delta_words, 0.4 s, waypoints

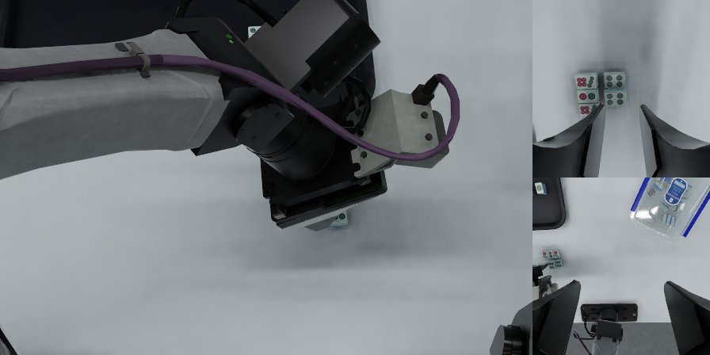R 274 404 386, 0 87 49, 100 0 -1, 87. L 58 666 294, 52 85 -1, 7 -5 -100, 34. Camera 717, 1 90 43, 100 -1 0

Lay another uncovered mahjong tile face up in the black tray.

R right 0 L right 6 away 6 tipaway 3 ccw 1 tipright 3 open 1
